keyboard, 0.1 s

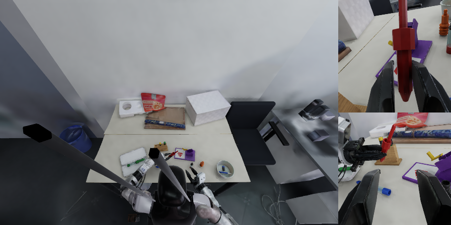R 131 885 270, -52 4 85, 83 25 49, 36. L 12 916 385, 90 14 42, 38 21 -90, 14. Camera 1019, 0 75 66, 100 0 0

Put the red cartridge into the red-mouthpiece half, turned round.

R> a11 r2 w20 k2 q2 j3 x1 L> x14
